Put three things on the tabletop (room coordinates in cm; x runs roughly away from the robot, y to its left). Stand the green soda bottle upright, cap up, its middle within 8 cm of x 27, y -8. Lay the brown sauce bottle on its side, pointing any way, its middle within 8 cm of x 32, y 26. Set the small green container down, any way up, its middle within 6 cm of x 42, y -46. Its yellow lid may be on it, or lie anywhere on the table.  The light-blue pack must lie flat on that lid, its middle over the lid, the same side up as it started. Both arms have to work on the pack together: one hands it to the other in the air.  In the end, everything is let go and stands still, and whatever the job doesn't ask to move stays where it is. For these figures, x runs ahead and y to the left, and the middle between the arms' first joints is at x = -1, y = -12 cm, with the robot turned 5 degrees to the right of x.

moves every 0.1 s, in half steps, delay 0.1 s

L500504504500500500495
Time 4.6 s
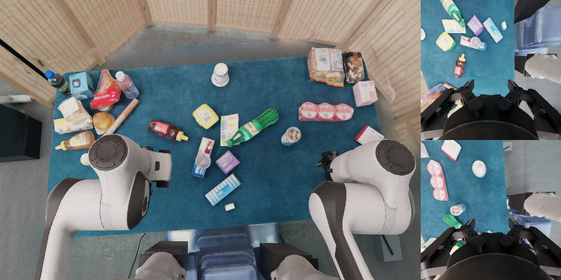C576 R584705269500600497496497400085e580619153 L457704273502600498498498400085e456619155

L499508508500502500495
L500522522500504500500
L499534532500506500500
L498554548498512500500
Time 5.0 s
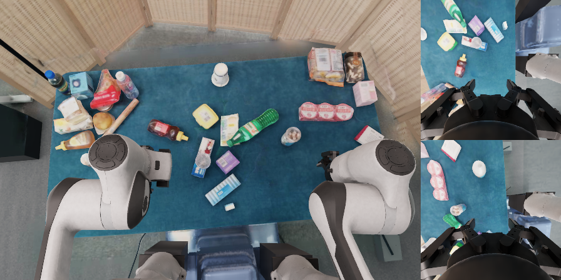C576 R584705269500600497496497400085e580619153 L457704274502600500498500400080e456618156

L499568558496514500500
L498578566496516502500
L498582572496518502500
L496580576496518502500
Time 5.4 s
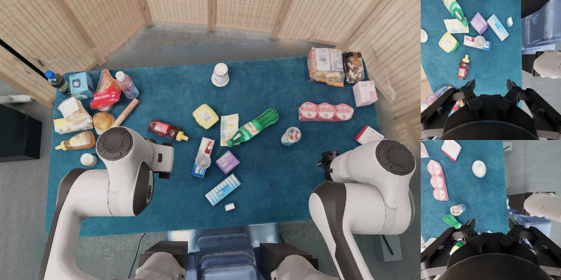C576 R584705269500600497496497400085e580619153 L458712281502600501493501400080e456615166

L495578578496518502500
L493578580496518502500
L493578580496518502500
L491578580496520502500
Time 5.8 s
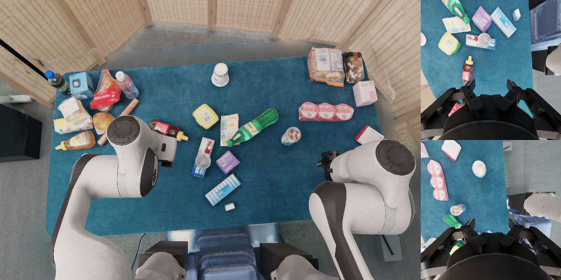C576 R584705269500600497496497400085e580619153 L458723291502600501486501401080e456611182

L491580580496520504500
L493580582496518504500
L493582582496518504500
L493582582496518504500
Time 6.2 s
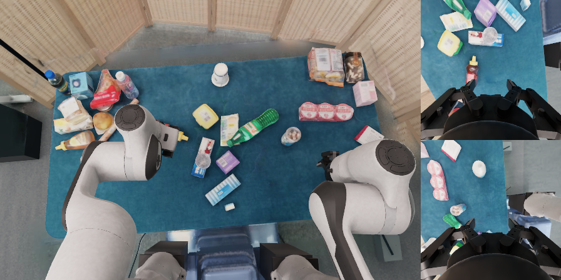C576 R584705269500600497496497400085e580619153 L457732302502600501479501402080e456611198

L493584582496520502500
L491584582498520502500
L493582582498518502500
L495564562498514502500
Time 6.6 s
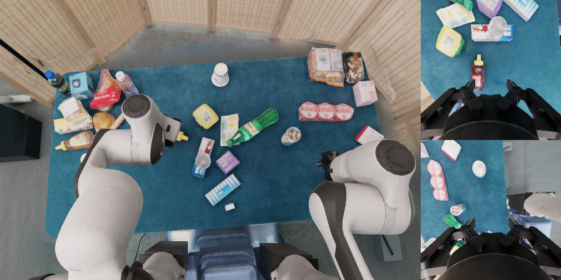C576 R584705269500600497496497400085e580619153 L457743312501600501471501404080e456614214

L495558556498512502500
L496552550498512502500
L496546548498512502500
L497540540498510502500
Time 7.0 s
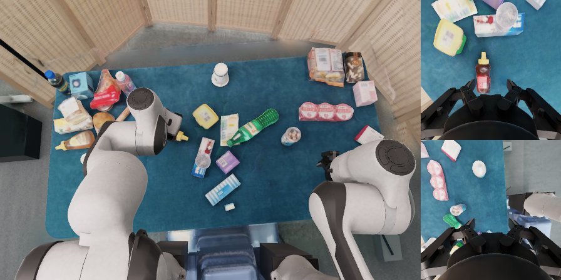C576 R584705269500600497496497400085e580619153 L457750319501600500467500406080e456617224

L495536534500508502500
L496534530500508502500
L496530526500508500500
L496528524498508500500
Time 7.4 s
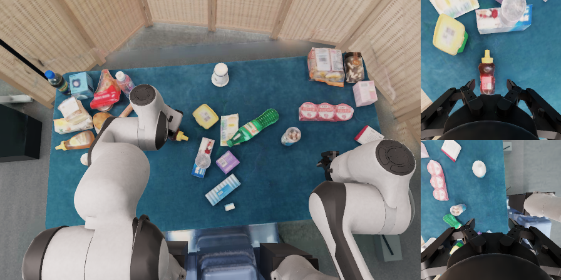C576 R584705269500600497496497400085e580619153 L457754323500600500464500407080e457620230

L496528522498508500500
L497524518
L497524518
L497524518
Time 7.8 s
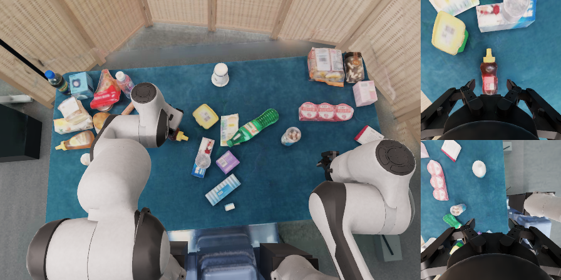C576 R584705269500600497496497400085e580619153 L457756325500600500462500407080e457621233

L497520516
L497518512
L497516510
L497514508
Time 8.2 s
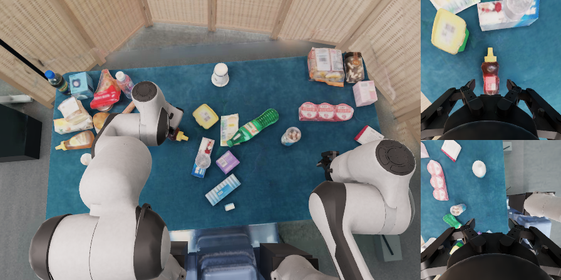C576 R584705269500600497496497400085e580619153 L457757327500600500462500408080e457622234

L496512506
L496512506
L496512506
L498510504
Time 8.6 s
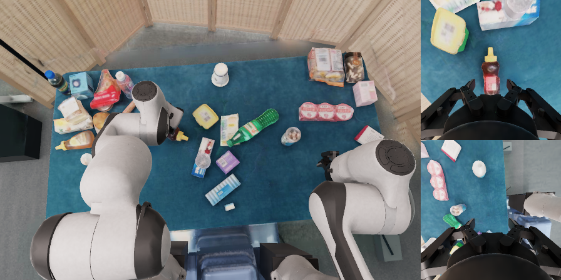C576 R584705269500600497496497400085e580619153 L457758327500600500461500408080e457623235

L498506502
hold
hold
L500496500
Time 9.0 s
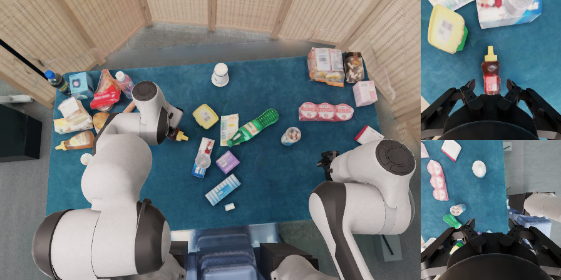C576 R584705269500600497496497400085e580619153 L456759328500600499461500408080e457624236

L502496498
L502496498
L502498498
L502498498
L502498498
L502498498
L502498498
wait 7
L498504498500498500500
L496510498500496502500
L492528497500492502500
L488546497500488502500
L488562497502488502500
L490570499502490502500
L492566499500490502500
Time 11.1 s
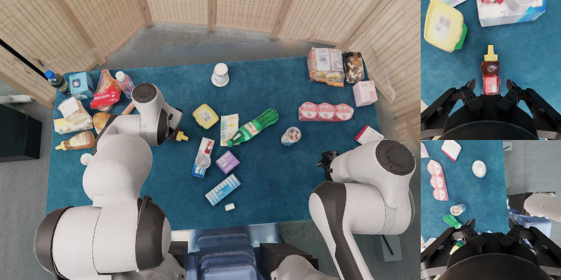C576 R584705269500600497496497400085e580619153 L455763327501600500462500407080e457625238

L494552501500492502500
L494542503500492502500
L495534508502492502500
L495532508502492502500
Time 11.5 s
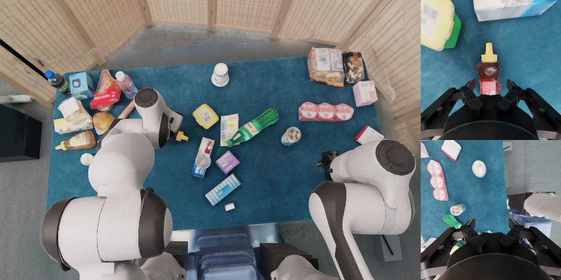C576 R584705269500600497496497400085e580619153 L455769326500600499463499407080e457628242

L495532508502492502500
L495532508502494502500
L495532508500494502500
L495532508500494502500
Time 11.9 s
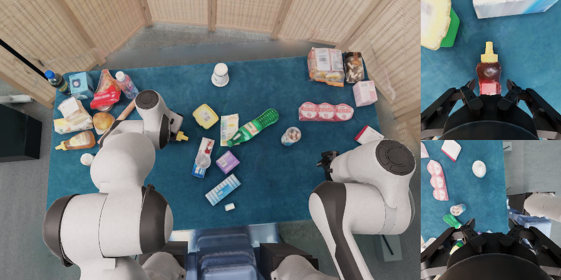C576 R584705269500600497496497400085e580619153 L455772326500600500463500407080e457629243

L495526510500494500500
L495522512502494500500
L495516512502494500500
L495514510
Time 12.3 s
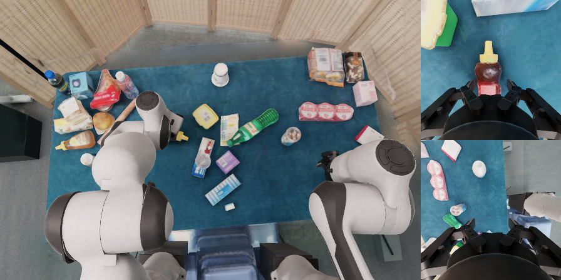C576 R584705269500600497496497400085e580619153 L455773326500600499464500407080e457630244

L497514510
L497514510
L497514508
L499510506
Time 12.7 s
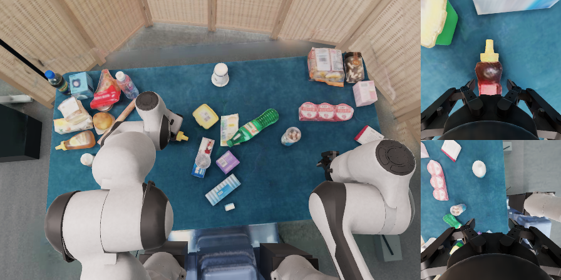C576 R584705269500600497496497400085e580619153 L455774327500600500465500406080e457630245

L500506504
hold
hold
hold
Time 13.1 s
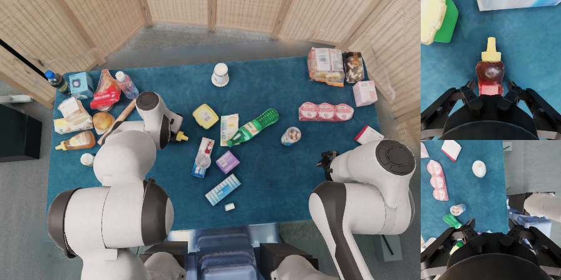C576 R584705269500600497496497400085e580619153 L455776328500600500466500406080e456631246

hold
hold
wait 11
L500498498500500502460
L500498498500500502460
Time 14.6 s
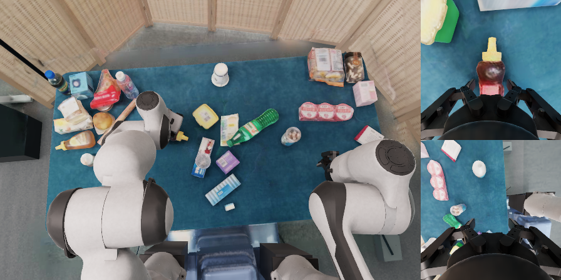C576 R584705269500600497496497400085e580619153 L455775328500600500466500406078e456631246

L500498498500500500460
L500498498500500500460
L500498496500500500460
L500498496500500500460
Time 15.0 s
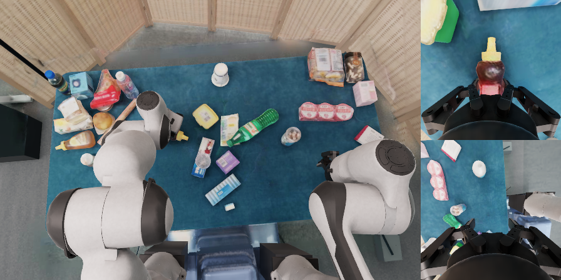C576 R584705269500600497496497400085e580619153 L455775328500600500466500406056e456631246

L500498496500500500460
hold
L500494498
L500488500
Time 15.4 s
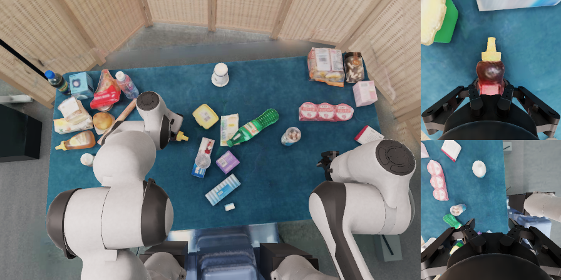C576 R584705269500600497496497400085e580619153 L455775327500600500466500406055e456631246

L500470502
L502452504
R496502504 L500432502500496500490
R491506507500502500500 L498416498
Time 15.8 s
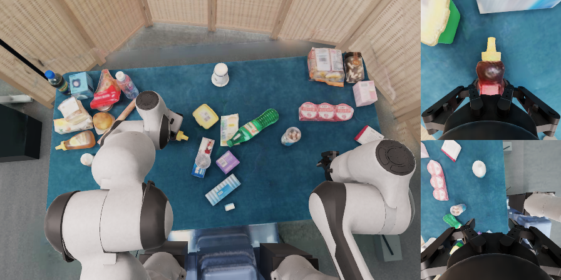C576 R584705269500600497496497400085e580619153 L455772328500600500466500406055e456629244

R481512516502506498500 L491418485498490500490
R468520525502508498500 L484424473498484500490
R451532538504512498500 L470446453498480500490
R438540545504514498500 L461462439498476500490
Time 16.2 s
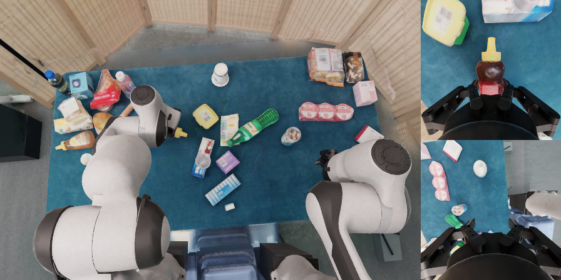C576 R582706271501600498494498400085e580618155 L454762326500600501471501404055e456624237

R429548552504516498500 L454480426498474500490
R425552554504518498500 L451490418498472500490
R425552556504520498500 L449494417500470500490
R425550558504520500500 L449494419504470500490
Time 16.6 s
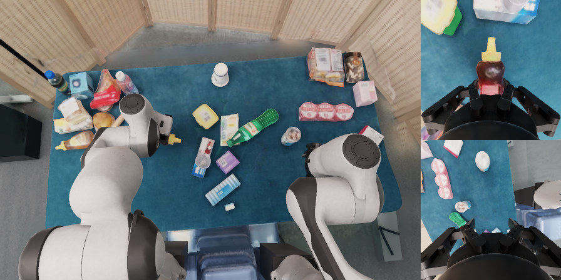C576 R573712278503600502487502401085e579615162 L447759316500600498483498401055e455620229

R427548560504520500500 L448494421504472498490
R425546562504520500500 L448492421504472498490
R425546562504520500500 L448492423504472498490
R422548564504520500500 L448492423506470501490
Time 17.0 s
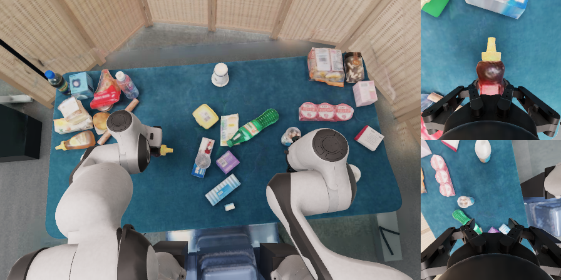C576 R563718285504600506478506403085e577612172 L439760303500600497498497400055e453617223

R424548564502518498500 L450492426506470501490
R426548564502518498500 L448492425506472501490
R430548566504518496500 L448490425506472501490
R432550567504520496500 L446490425506472501490
